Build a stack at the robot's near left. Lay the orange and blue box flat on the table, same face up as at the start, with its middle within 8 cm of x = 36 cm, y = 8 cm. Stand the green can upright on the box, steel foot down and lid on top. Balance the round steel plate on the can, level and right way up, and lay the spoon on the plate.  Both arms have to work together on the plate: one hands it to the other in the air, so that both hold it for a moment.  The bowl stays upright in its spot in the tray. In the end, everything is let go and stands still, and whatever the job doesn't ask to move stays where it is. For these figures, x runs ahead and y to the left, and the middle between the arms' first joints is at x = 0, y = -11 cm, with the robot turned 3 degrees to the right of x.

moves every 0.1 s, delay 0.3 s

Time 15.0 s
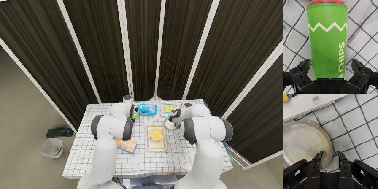C546 R579776405492600504588509454028e569634320 L461776423496600497564500423085e458643329

R500502503 L504499504502498496500
R500502503 L503500502502499497500
R500502502
R501502502
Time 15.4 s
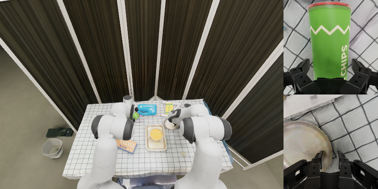C546 R579778405492600504588509454028e569635322 L462776424497600498564500423085e458644330

R501502501
R501501501500500500472 L500501498500501500460
R500501500500500500472 L499501497500501500460
R500500500500500500476 L499500498500501500460
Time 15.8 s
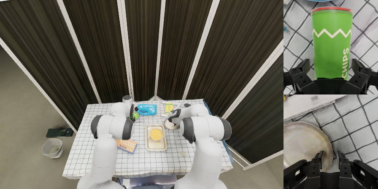C546 R579778406492600504588509454028e569635322 L462776425500600500566500425085e458644330

R499500500500500500485 L499500498500500500460
R499501498499500500488 L499499499500500500460
R499501498499500500489 L500500499500500500460
R499501498499500500489 L500500498500500500460
